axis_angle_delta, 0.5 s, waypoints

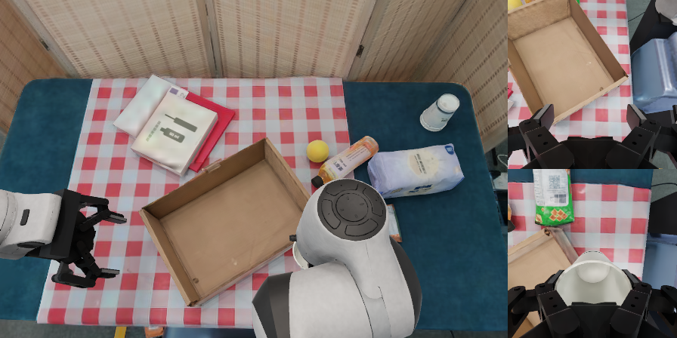R 329 -137 211, 3 -3 -100, -100 -4 -3, 65. L 330 221 264, 1 -52 -86, -100 -3 1, 85. Camera 217 -30 869, 40 1 -92, 1 -100 -1

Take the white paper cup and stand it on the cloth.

right position: 0.9 9.0 0.0; rotation: 0.73 0.68 0.05 2.8; gripper: 6.6
left position: 0.5 -1.5 -3.5; rotation: -1.00 -0.05 0.00 16.8
